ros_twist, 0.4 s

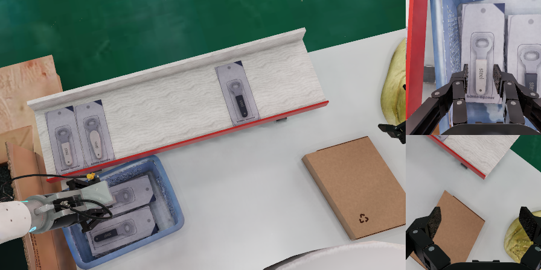R 432 -379 295, 41 34 -85, 63 -77 0, 97. L 448 253 76, 14 -40 -91, -99 -9 -12, 33. Camera 226 73 1201, 27 -7 -96, -27 -96 0

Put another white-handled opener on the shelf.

right_twist: {linear: {x: 0.000, y: 0.000, z: 0.000}, angular: {x: 0.00, y: 0.00, z: 0.00}}
right_gripper: {position: 0.097}
left_twist: {linear: {x: -0.002, y: -0.001, z: -0.023}, angular: {x: 0.01, y: 0.00, z: -0.04}}
left_gripper: {position: 0.034}
